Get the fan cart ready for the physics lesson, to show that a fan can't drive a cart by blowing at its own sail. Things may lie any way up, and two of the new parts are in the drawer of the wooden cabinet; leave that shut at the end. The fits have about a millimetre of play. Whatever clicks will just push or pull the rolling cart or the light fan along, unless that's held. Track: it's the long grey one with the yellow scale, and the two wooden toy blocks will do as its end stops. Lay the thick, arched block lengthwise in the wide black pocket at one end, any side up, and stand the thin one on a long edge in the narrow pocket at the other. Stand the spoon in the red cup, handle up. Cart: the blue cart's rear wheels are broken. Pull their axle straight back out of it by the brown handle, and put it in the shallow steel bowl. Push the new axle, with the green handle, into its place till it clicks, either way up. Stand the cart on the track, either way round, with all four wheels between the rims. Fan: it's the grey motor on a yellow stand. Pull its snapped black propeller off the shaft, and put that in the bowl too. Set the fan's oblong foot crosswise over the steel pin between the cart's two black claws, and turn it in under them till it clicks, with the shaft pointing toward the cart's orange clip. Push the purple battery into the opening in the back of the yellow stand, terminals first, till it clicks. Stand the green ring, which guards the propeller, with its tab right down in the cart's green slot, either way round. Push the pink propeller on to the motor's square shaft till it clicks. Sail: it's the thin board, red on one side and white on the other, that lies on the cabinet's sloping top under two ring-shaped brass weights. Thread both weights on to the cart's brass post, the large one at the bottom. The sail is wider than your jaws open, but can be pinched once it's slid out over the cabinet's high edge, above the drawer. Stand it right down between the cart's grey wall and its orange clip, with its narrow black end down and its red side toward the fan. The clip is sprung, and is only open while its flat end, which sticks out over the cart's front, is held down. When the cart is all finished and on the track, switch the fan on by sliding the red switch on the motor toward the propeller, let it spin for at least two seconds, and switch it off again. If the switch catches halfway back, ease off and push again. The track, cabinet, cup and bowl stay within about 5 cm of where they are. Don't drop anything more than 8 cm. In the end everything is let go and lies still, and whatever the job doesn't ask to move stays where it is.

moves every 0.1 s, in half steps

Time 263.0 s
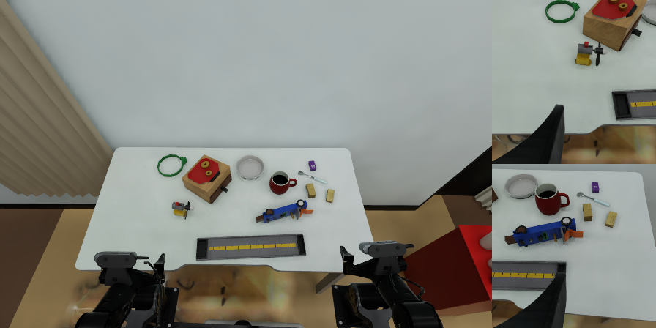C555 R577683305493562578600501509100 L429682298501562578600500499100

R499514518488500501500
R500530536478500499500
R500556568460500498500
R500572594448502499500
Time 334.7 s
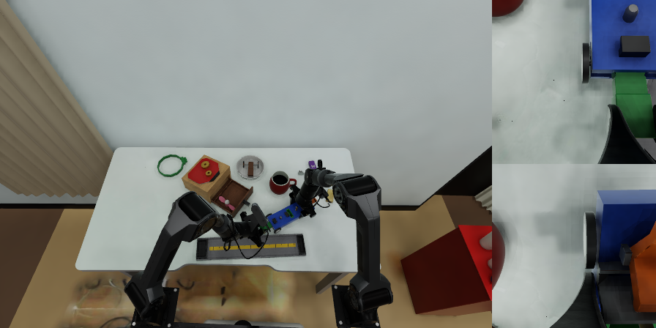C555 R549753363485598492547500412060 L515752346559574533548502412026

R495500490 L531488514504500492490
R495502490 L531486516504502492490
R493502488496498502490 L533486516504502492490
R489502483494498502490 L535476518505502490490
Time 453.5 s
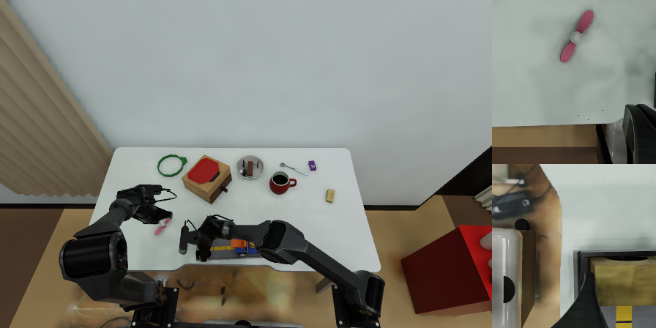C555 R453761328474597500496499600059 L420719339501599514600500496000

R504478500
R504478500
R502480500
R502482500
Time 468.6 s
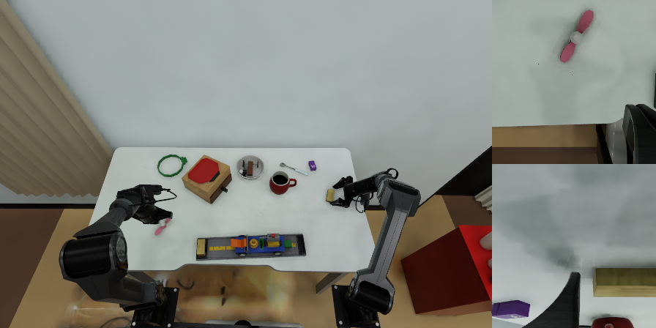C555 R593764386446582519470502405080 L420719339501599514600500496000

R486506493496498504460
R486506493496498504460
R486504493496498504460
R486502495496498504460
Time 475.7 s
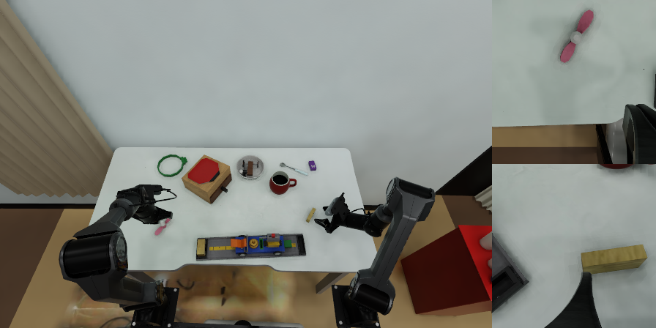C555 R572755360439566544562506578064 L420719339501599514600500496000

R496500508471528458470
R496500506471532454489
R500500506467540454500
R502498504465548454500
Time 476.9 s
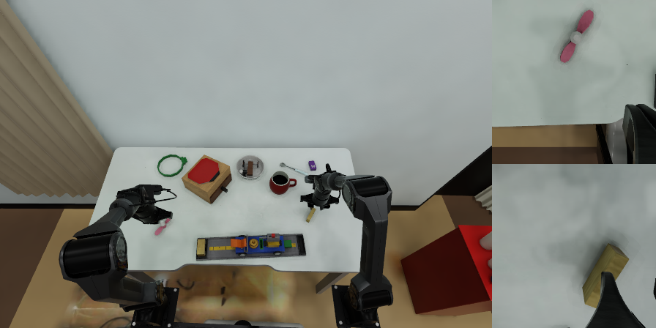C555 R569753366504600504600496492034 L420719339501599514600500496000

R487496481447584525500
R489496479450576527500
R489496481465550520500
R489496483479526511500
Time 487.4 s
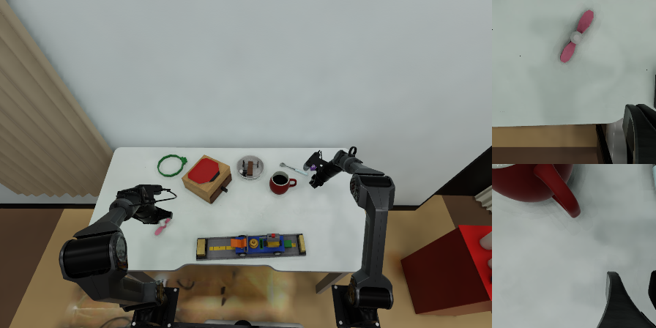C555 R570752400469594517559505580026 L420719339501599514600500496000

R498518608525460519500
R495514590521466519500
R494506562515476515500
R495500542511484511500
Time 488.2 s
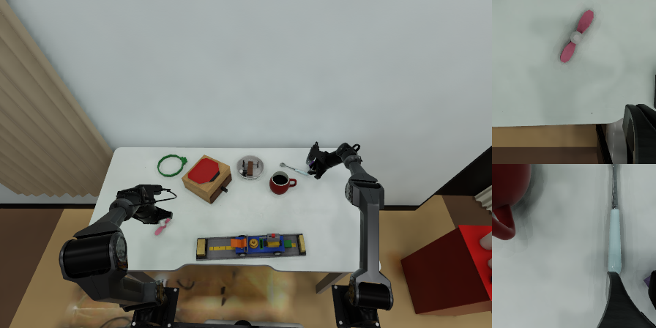C555 R570757416458588521541498591026 L420719339501599514600500496000

R494490506
R494490506
R494490506
R494490506
R494490504
R494490504
R494490504
R496490504
R494490504
R494490504
R494490504
R496490504
R494490504
R496490504
R498492504
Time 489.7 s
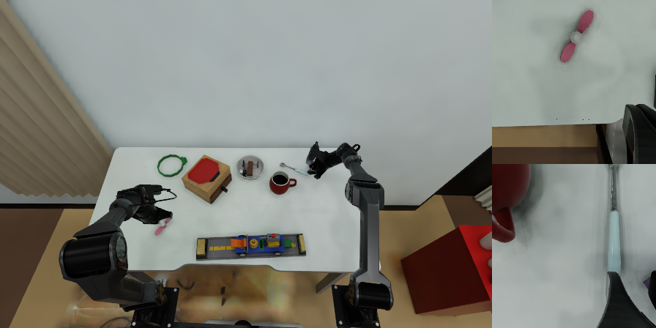C555 R570757416457588521541498591026 L420719339501599514600500496000

R498492504
R498492504
R498492504
R498492504
R498492504
R498492504
R498494502
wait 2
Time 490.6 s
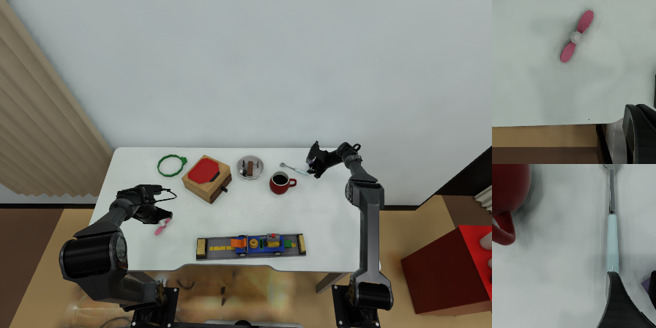C555 R570756416456587521541499591026 L420719339501599514600500496000

hold
R492510500500502502500
R486524499498506502500
R478538501498506500500
R474548504498506500500
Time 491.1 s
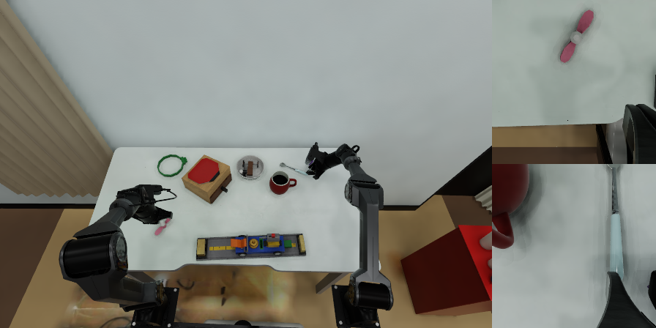C555 R569758416456587521543500590026 L420719339501599514600500496000

R472544506
R475534512
R483520513
R487512513
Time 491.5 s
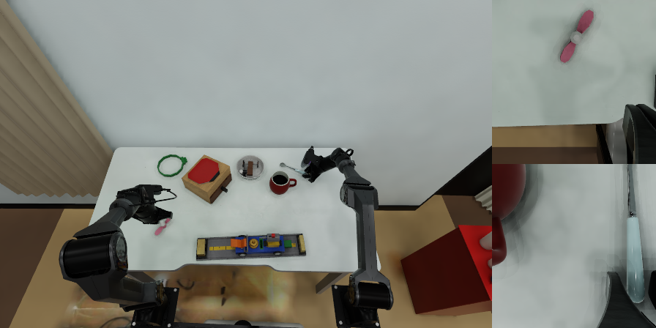C555 R566765416456587520544501590026 L420719339501599514600500496000

R490506509
R492502508
R494502506
R494502504
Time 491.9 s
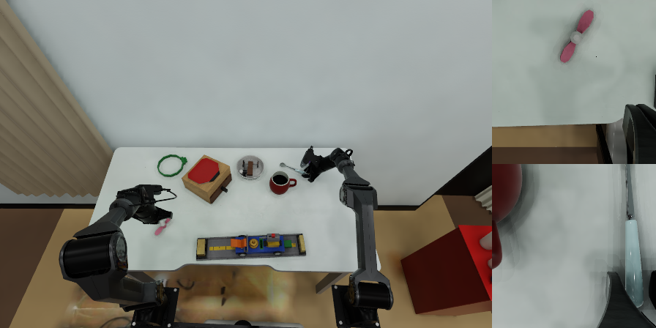C555 R565766417456587521544501590026 L420719339501599514600500496000

R494502504502502500474
R494504504502502500474
R494500502502502500488
R494498502500500500490
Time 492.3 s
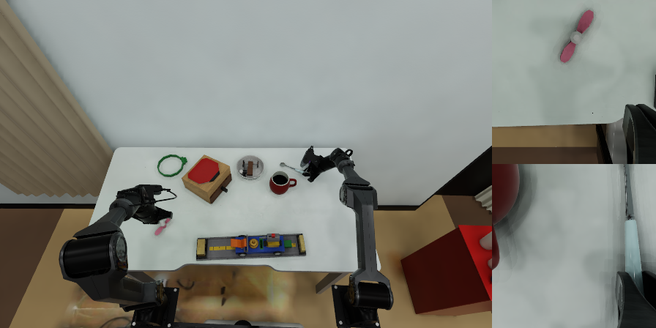C555 R565766417456587522545500589011 L420719339501599514600500496000

R494496500500500500490
R494492502500500498490
R496482502
R494472500
R494448498504494494490
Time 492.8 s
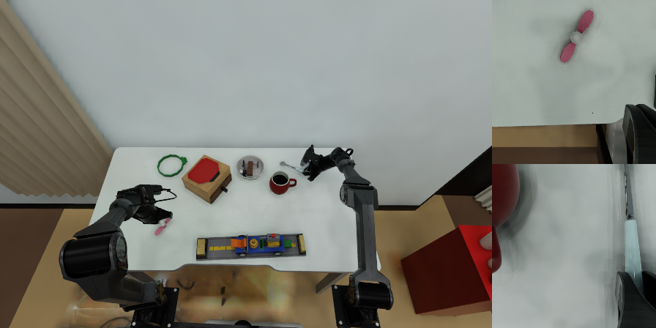C555 R565763417456587522545500589011 L420719339501599514600500496000

R492430496505488490490
R488414495514472473490
R486406493520458459490
R483404491525448446490
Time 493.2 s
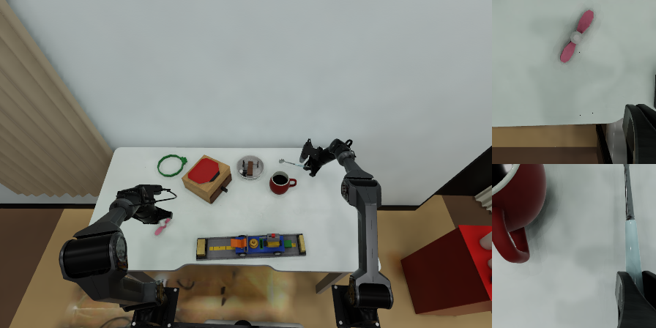C555 R564752416462590522535492593011 L420719339501599514600500496000

R484404493527444442490
R488402495528442440490
R488402497530442440490
R490400497530442440490
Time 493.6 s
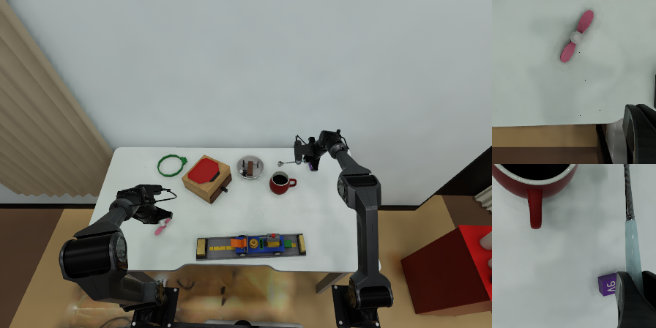C555 R561734414486595527493472596011 L420719339501599514600500496000

R488398499531442442490
R484404497531442442490
R480410493531442442490
R465426486530442440490
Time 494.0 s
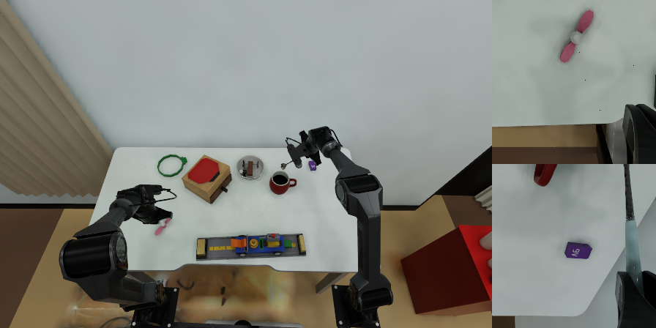C555 R558719412504592539453468582011 L420719339501599514600500496000

R453440481533442442490
R438458474533442444490
R428472470531442446490
R430480472527450452490
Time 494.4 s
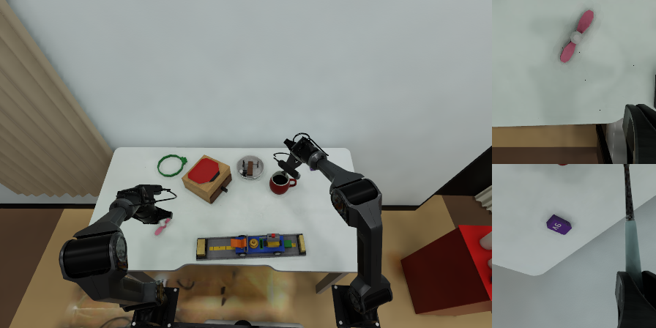C555 R551714407516583553424476560011 L420719339501599514600500496000

R436482476526456460490
R453482485520470473490
R465484492515478483490
R478486499510486491490
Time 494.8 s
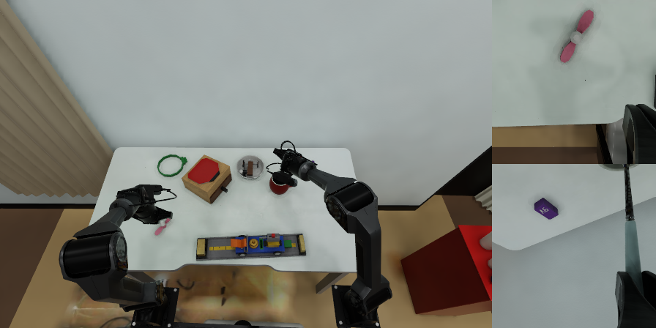C555 R543713403520574564410488542011 L420719339501599514600500496000

R486488503506492498490
R488488503506494500490
R488490503504496500490
R488490503504496500490
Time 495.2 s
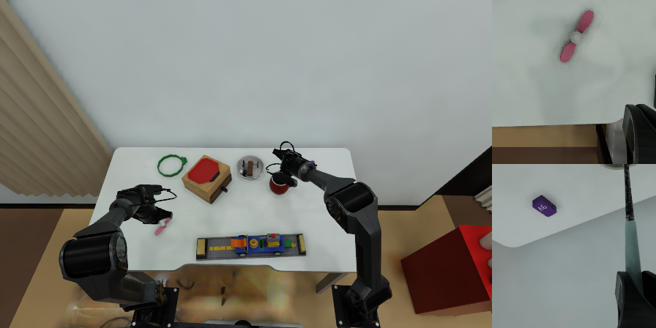C555 R543713403520573565409488541011 L420719339501599514600500496000

R490490503504496500490
R490490503504496500490
R490490503504496500490
R486502507504496500490
R481514509506496500490
R480538507506496500490
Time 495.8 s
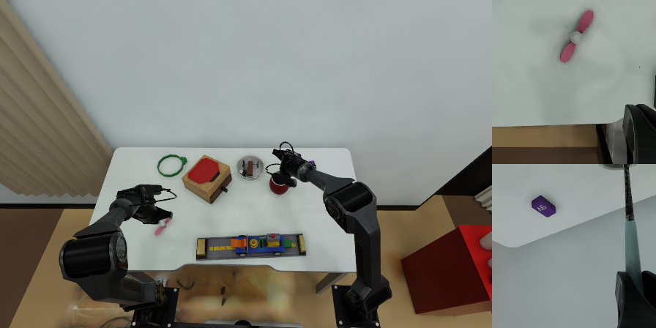C555 R542715404520573566410488541011 L420719339501599514600500496000

R480554505504496500490
R482564501
R484568499
R484562497
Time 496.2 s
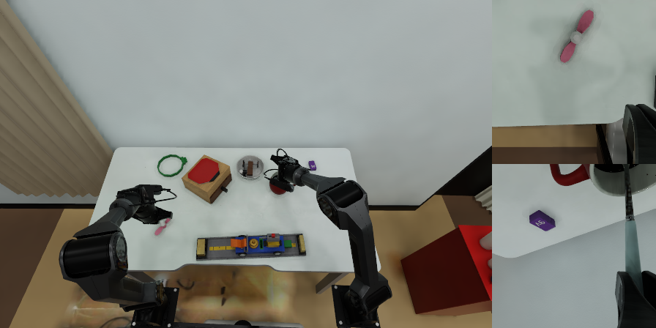C555 R541725404520572566410487541011 L420719339501599514600500496000

R484554497
R484540499502494500490
R484532499
R486528499
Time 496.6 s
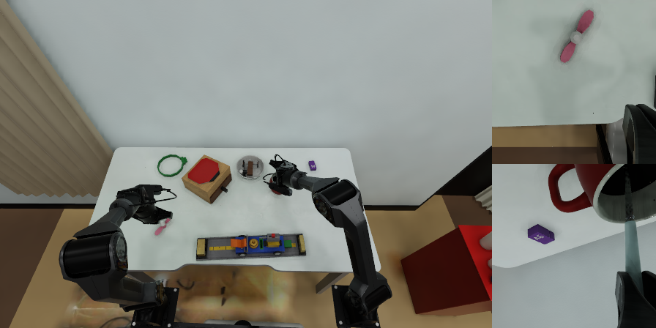C555 R541731404520572567410487541011 L420719339501599514600500496000

R486526497
R488518497
R488512497
R488506497500494500519
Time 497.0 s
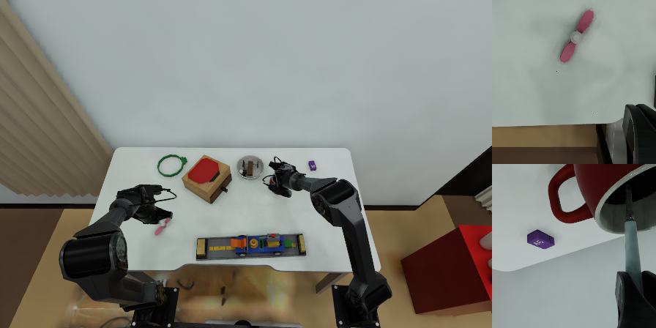C555 R540734404520572567410487541011 L420719339501599514600500496000

R488504497500494500519
R488504497500496500514
R490504497
R490504497
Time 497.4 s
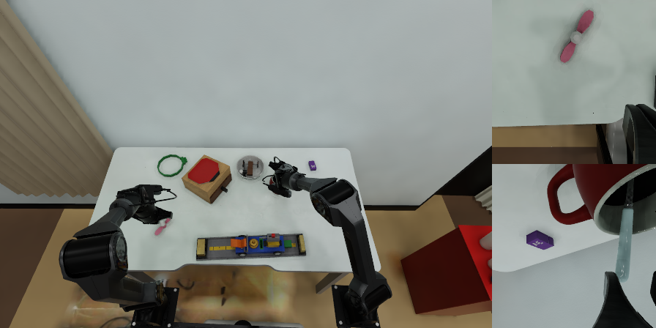C555 R540734404519572567410487540029 L420719339501599514600500496000

R490504497
R490504497
R487496491
R487488483
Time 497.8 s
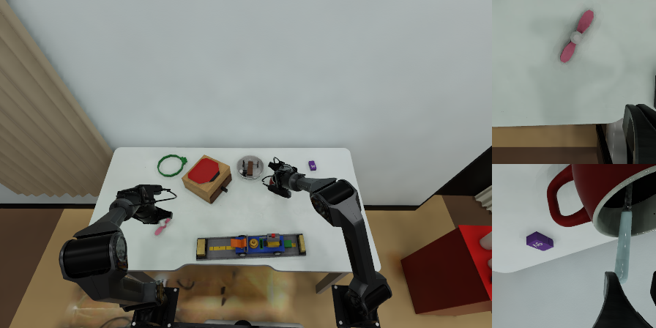C555 R540734403519572567409487540029 L420719339501599514600500496000

R488472471500498502500
R490456465502502506500
R509458477503516520500
R526470492504530534500
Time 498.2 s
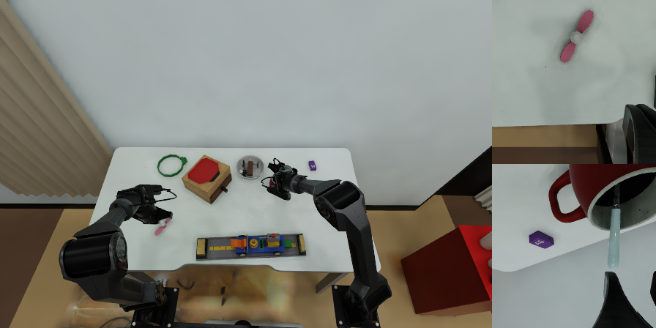C555 R539729399517572567411482543029 L420719339501599514600500496000

R545482511503538542517
R557492523501542546517
R564496530501546550508
R562496532501548556500
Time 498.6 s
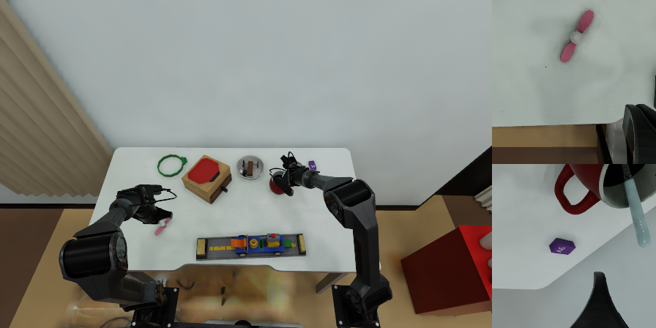C555 R548728401516576563428465560045 L420719339501599514600500496000

R558492537504552564500
R556488539506554568500
R552492539508558572500
R548496537509560576500
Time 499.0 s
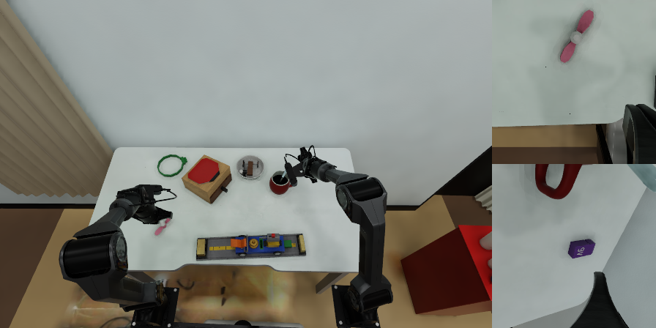C555 R560729406508580560471444578045 L420719339501599514600500496000

R542508536509562578500
R538520532507562578500
R534534528505562578500
R530540526505560578500
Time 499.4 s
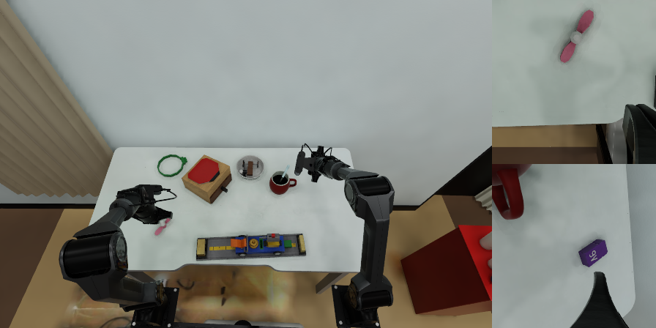C555 R568734410498580561524442577045 L420719339501599514600500496000

R526548527505562578500
R524552527507562576500
R522554527506560572500
R524554527508560568500
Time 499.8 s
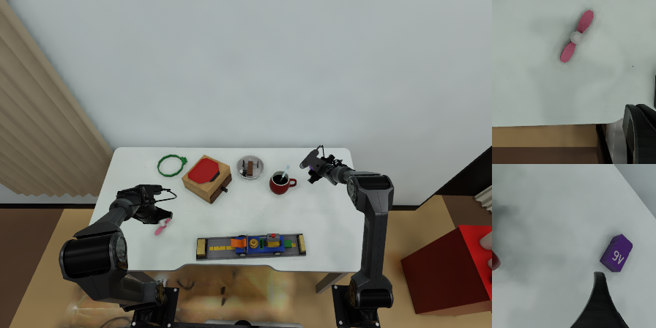C555 R572744411490577563565458563045 L420719339501599514600500496000

R524550527510558562500
R526548527511556557500
R524538527513550551500
R522530525513546547500
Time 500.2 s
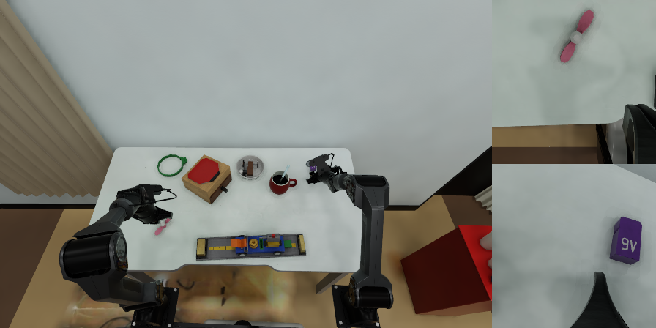C555 R576755413488572568591481537045 L420719339501599514600500496000

R515516521512540539500
R509506519514536535500
R507496518511522521500
R503492514509512511500
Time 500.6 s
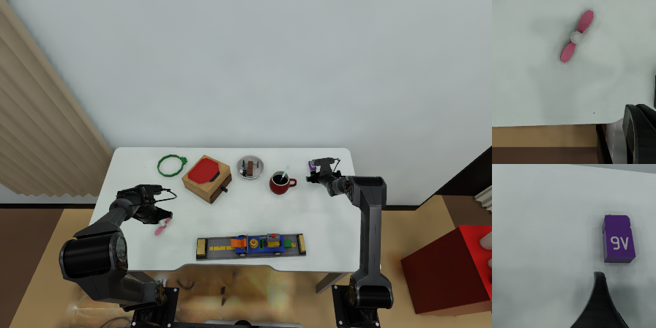C555 R578758415489567573599498516045 L420719339501599514600500496000

R499490510506504506500
R499490510506502504500
R499492510506502502500
R498492508
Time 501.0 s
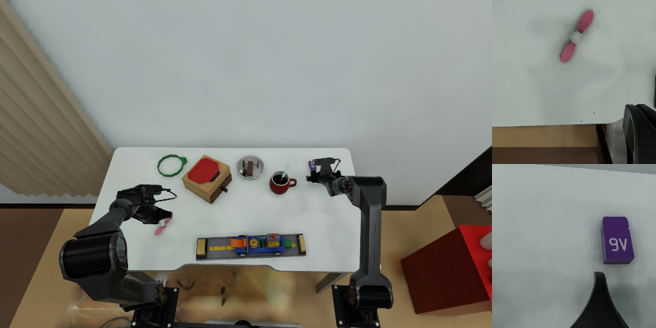C555 R578758415490567574599499514045 L420719339501599514600500496000

R498492508
R498492508
R496492508
R496492508
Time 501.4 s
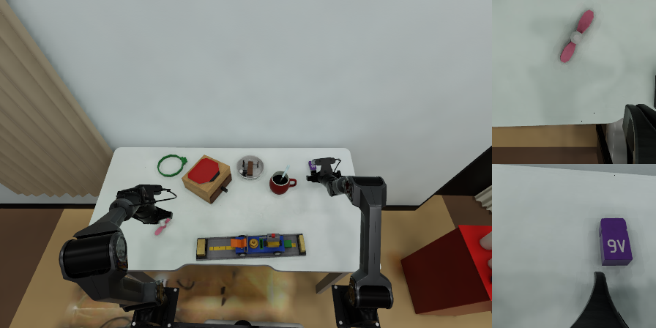C555 R578758415490566574599499514045 L420719339501599514600500496000

R498494506
R498494506
R498494506
R498494506
R498496506
R498496506
R498494506
R498494506
R498494506
R498494506
R498494506
R498494506
R498496504
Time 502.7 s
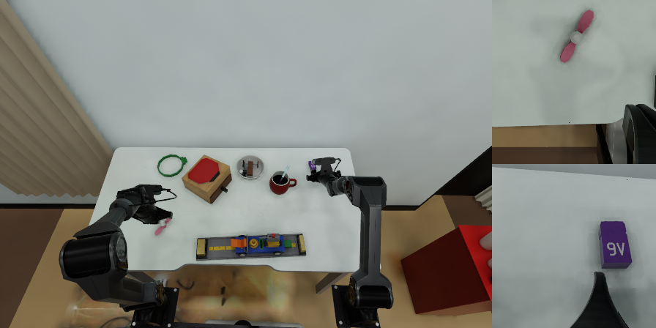C555 R578757416490565575599499514045 L420719339501599514600500496000

hold
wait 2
R497510510 L520508497502518506500
R495520518 L542518495505534514500
R494530526 L580534493507560518540
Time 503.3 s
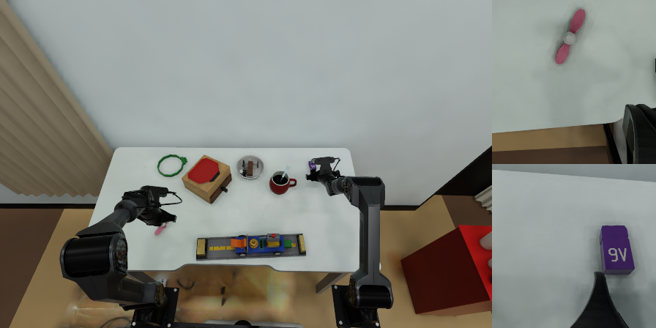C555 R578759418490564576599499514045 L424721338499599514599504484006

R492536529 L606542494509576519540
R494534526 L622548493511586517540
R495530522 L628552490513588513540
R497520514 L630554490514588507531
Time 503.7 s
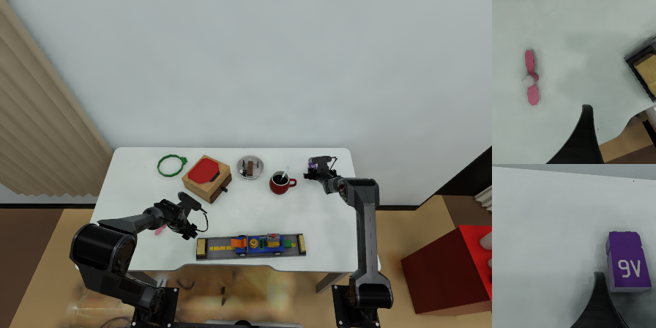C555 R577764423490564576599498514045 L444729336498598521578515440067

R498514508 L632554490516586501514
R498508502 L634554490513578491500
R498506500 L636554488511574483500
R498504498 L637554486505566478500
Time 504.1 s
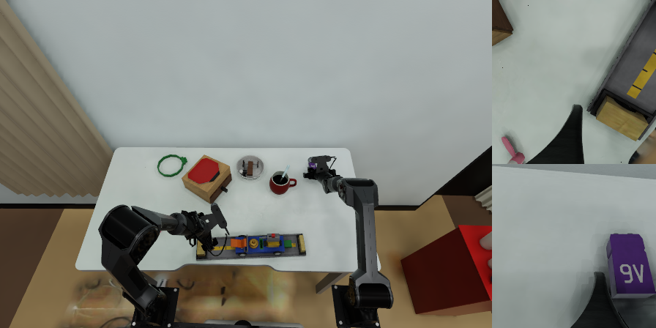C555 R577765424490564576599498514045 L465739334512596525545517412075

R498504498 L639554486502562474500
R498506498498500502460 L642548490498554468500
R498506498498500502460 L642546490494550466500
R498500498498500502470 L624538489490542467500
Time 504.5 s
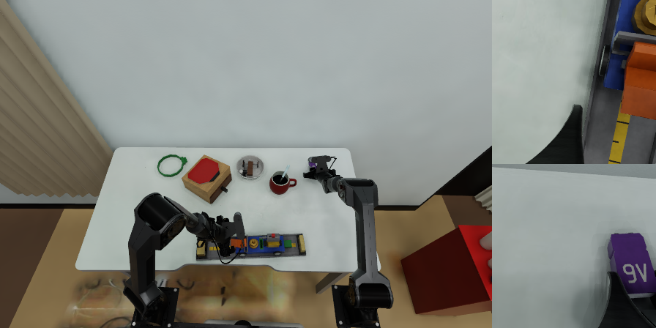C555 R577765424490564576599499513026 L486748332533593516518511402075

R500496498498500500475 L605532488488536469500
R500494498498500500475 L576520491486524471500
R500490496498500500475 L556512493486518475500
R500478496 L532502498491510483500
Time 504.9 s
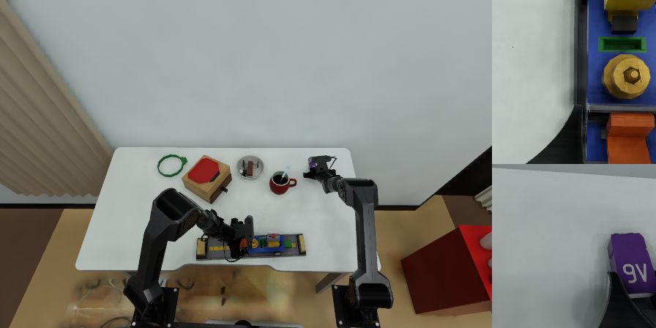C555 R577765424490564576599500513026 L498753329548588503504502400075

R500468496 L516498503495504490500
R497454484498494500490 L508496506
R496444472498488500490 L506496506
R490448434498470498490 L506496506
